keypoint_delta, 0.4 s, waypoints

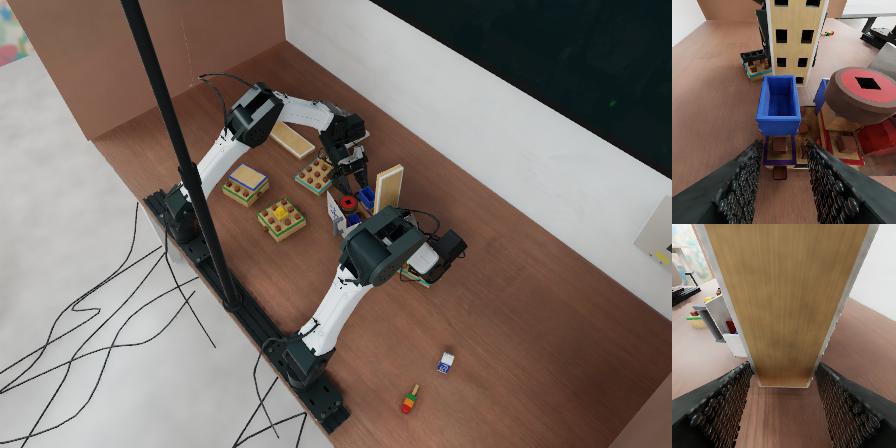R 133 1002 706, -51 26 82, 85 -1 53, 63. L 66 1015 839, 45 50 -74, -85 0 -52, 45. Camera 1070, 0 81 59, 100 0 0

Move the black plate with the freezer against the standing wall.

R500501500535498521465499478 L507504489499500499505500505
